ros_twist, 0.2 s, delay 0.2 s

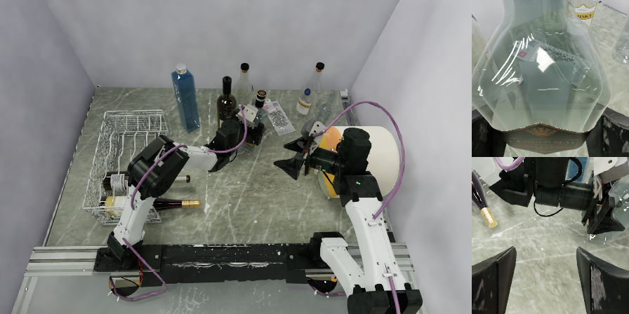R 227 -160 271, 49 85 -20, 87 -49 2, 60. L 451 -112 127, 79 -62 -7, -62 -79 1, 66. Camera -189 1 931, 52 -4 -85, -1 -100 4

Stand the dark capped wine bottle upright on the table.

right_twist: {linear: {x: 0.000, y: 0.000, z: 0.000}, angular: {x: 0.00, y: 0.00, z: 0.00}}
right_gripper: {position: 0.061}
left_twist: {linear: {x: -0.011, y: 0.019, z: -0.151}, angular: {x: 0.28, y: 0.35, z: 0.00}}
left_gripper: {position: 0.024}
